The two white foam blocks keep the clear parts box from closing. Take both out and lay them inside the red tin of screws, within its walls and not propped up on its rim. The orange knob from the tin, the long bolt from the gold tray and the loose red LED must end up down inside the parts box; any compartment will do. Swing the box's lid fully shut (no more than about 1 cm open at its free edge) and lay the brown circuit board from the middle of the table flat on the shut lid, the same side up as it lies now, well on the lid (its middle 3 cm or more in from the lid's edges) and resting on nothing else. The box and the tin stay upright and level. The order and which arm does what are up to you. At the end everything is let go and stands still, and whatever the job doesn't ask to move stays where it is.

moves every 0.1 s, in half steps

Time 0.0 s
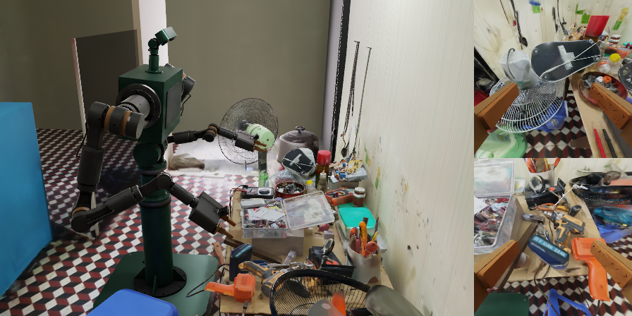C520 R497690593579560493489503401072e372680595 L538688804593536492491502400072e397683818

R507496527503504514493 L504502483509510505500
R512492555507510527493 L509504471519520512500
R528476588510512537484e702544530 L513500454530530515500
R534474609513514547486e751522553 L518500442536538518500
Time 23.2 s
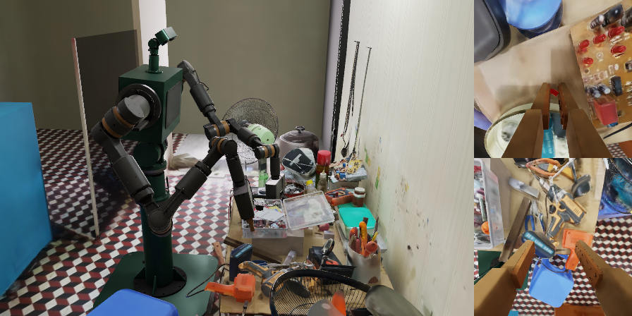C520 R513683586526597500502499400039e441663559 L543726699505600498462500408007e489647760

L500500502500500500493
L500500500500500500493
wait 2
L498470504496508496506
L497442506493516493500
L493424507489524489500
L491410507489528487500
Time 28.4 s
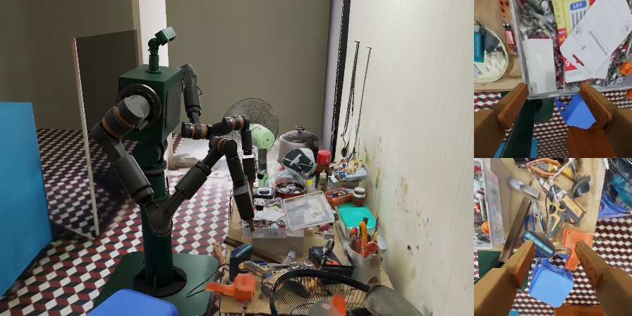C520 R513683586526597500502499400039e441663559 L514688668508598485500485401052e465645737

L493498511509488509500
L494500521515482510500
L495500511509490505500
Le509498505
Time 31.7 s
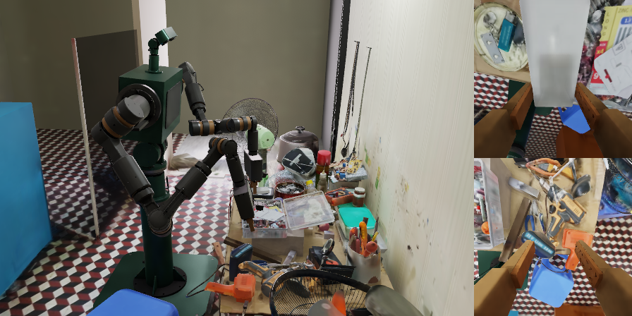C520 R513683586526597500502499400039e441663559 L517691678502600499520499402040e474641740

L581516598498480496490e537544566
L584522606498478496490e538542570
L586522605500478496490
L586522605500478496490
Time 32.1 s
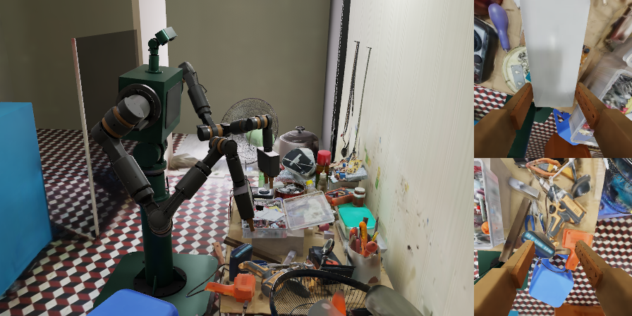C520 R513683586526597500502499400039e441663559 L537695702505600498537496407040e482650755

L586520605500478496490
L584522606500478496490
L584522606498478496490
L571528601498480496490
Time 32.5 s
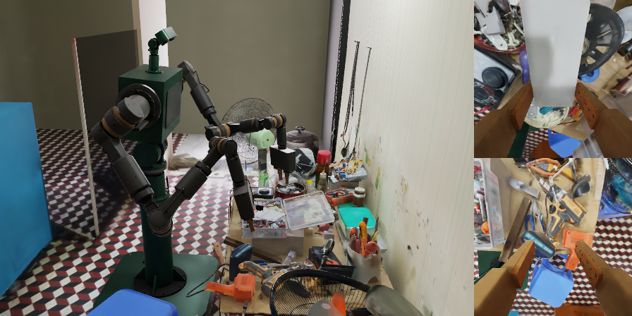C520 R513683586526597500502499400039e441663559 L555700724508600498552494415040e488653768

L559532596500484496490
L540544590502492498490
L523552584e495526543
L509554567e488528534
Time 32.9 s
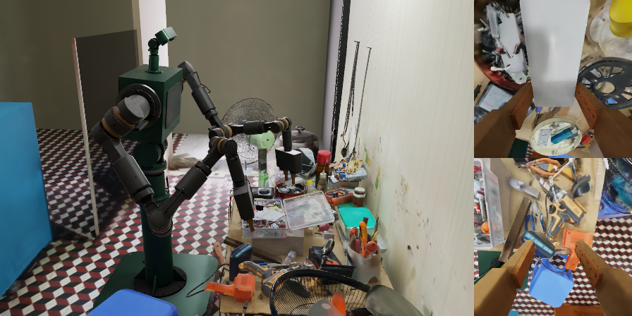C520 R513683586526597500502499400039e441663559 L563710742510599498556493417040e489658778

L504552554
L501546532
L500542514
L499540506
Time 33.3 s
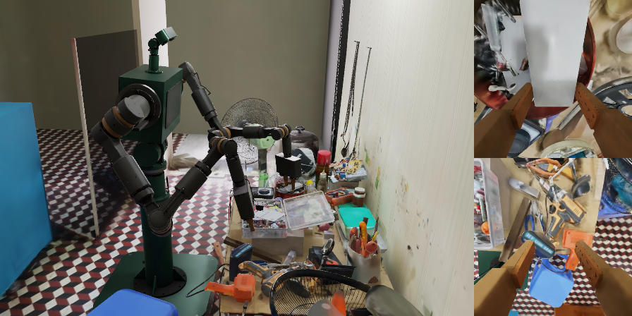C520 R513683586526597500502499400039e441663559 L564720748510599498556493417040e487661783

L498540502
L498524502500500500514
L500504500500500500508
hold
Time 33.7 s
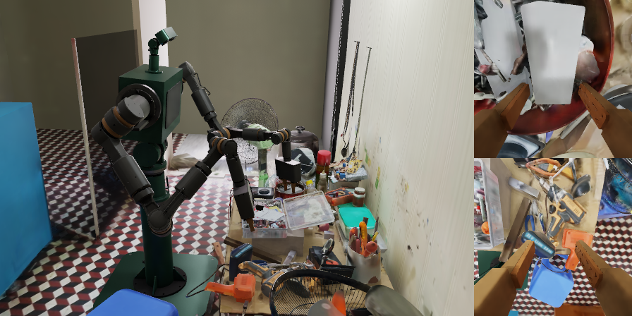C520 R513683586526597500502499400039e441663559 L564724748510599498556493417048e487662783

hold
hold
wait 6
L500470502
L500442502
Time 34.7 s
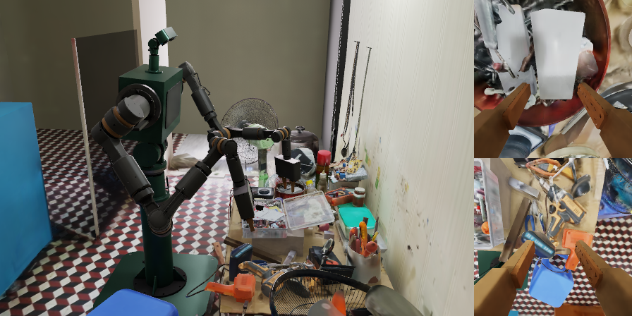C520 R513683586526597500502499400039e441663559 L563720749509600499556494417047e486663783

L492428485489502491500
L481422472478504482500
L467420457465506474506
L458418444456508467506
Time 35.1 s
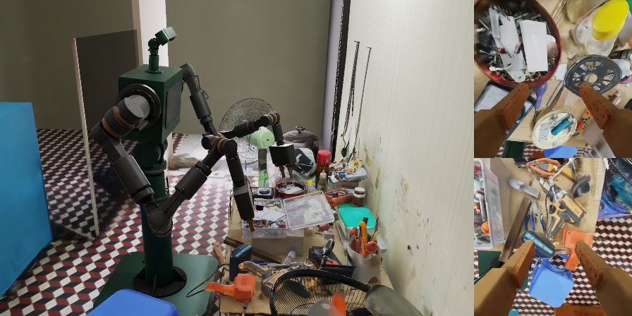C520 R513683586526597500502499400039e441663559 L560703743522596482551473419051e480668784

L470440431456508467500
L485458419456508467500
L502478407456508467500
L515492400456508467500e426528484
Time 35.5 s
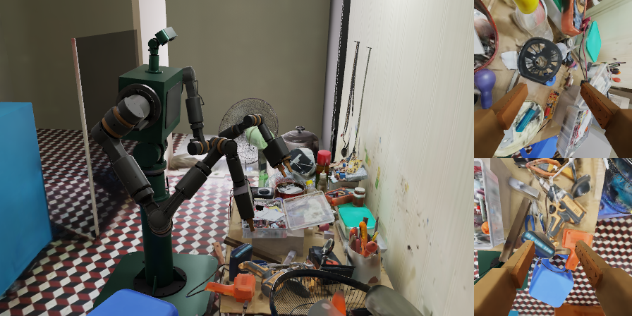C520 R513683586526597500502499400039e441663559 L559691722547570446530430435053e461679783

L521502397458508468500e438520483
L526506391456508469500
L528510390458508466500
L531508392458508466500
